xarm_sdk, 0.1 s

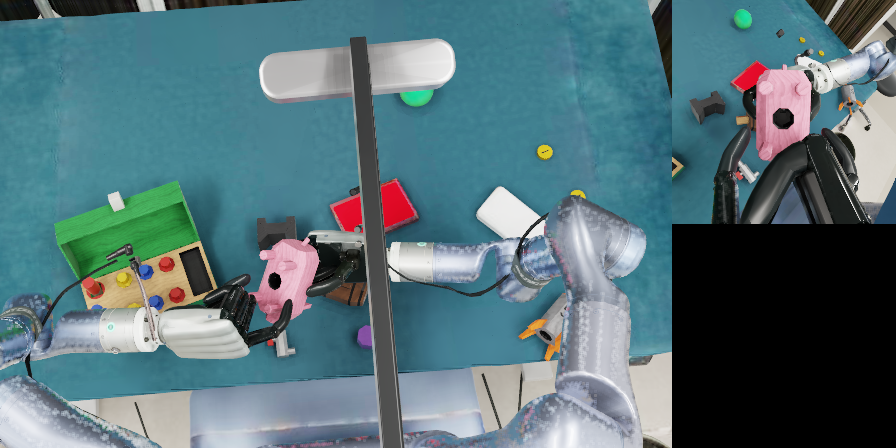R 277 55 229, -44 68 59, 62 70 -35, 59, tips -12 86 129, -24 135 147, -24 78 85, -39 80 71, -56 81 63. L 254 96 270, 42 -67 -61, -60 -71 37, 69, tips 37 81 133, 53 141 142, 40 78 77, 54 79 64, 69 81 54. Camera -60 29 1331, 35 -3 -94, -9 -100 0
right.set_servo_cartesian([277.4, 54.7, 229.2, -31.1, -46.7, -17.6])
right.set_gripper_position(490)
right.move_thumb(-12.5, 86.2, 129.4)
right.move_index(-24.0, 135.1, 146.6)
right.move_middle(-24.5, 78.0, 84.7)
right.move_ring(-39.0, 79.9, 70.7)
right.move_little(-56.3, 80.7, 62.9)
left.set_servo_cartesian([253.8, 96.0, 269.6, 148.9, -44.4, -17.5])
left.set_gripper_position(561)
left.move_thumb(36.9, 81.2, 132.6)
left.move_index(53.2, 141.3, 142.1)
left.move_middle(39.9, 78.1, 76.9)
left.move_ring(53.9, 78.9, 64.4)
left.move_little(69.1, 81.3, 53.7)

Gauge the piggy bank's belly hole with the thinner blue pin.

right.set_servo_cartesian([279.8, 60.2, 223.9, -32.1, -47.6, -19.0])
right.set_gripper_position(116)
right.move_thumb(-12.5, 86.2, 129.5)
left.set_servo_cartesian([249.9, 126.6, 275.0, 151.1, -37.7, -13.9])
left.set_gripper_position(630)
left.move_thumb(36.7, 81.8, 132.1)
